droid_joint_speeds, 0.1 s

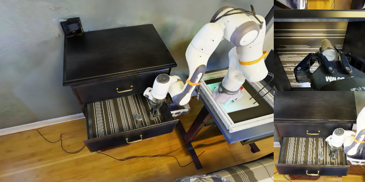R joints -5 26 4 -134 -4 165 2, 522 1 -299, 5 1 -100, 0 100 1, 44. Camera 785 508 658, -16 -59 -79, -97 24 2

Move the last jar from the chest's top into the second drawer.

[0.03, 0.15, -0.03, 0.05, 0.00, 0.10, 0.01, 0.95]
